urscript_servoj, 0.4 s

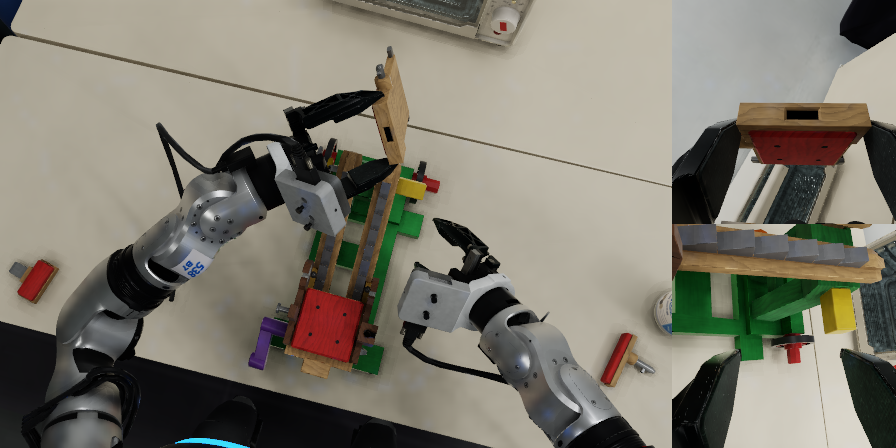R joints -88 -89 92 -23 38 -1 9, 320 -106 123, 59 60 -55, 74 -12 66, 55. L joints -64 37 -27 -5 -4 14 -22, 386 -27 251, 61 -79 4, -47 -40 -79, 68. Camera 143 -40 808, 25 6 -97, 23 -97 0
servoj([-1.5309, -1.5495, 1.6069, -0.3953, 0.6703, -0.0155, 0.1566]) # right
rq_move(84) # right
servoj([-1.1093, 0.6371, -0.4740, -0.0940, -0.0734, 0.2467, -0.3919]) # left
rq_move(43) # left

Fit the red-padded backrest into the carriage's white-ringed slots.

servoj([-1.3597, -1.4776, 1.5057, -0.4964, 0.5921, -0.1304, -0.2474]) # right
rq_move(86) # right
servoj([-0.8576, 0.5635, -0.3463, -0.3186, -0.2326, 0.2976, -0.2560]) # left
rq_move(170) # left
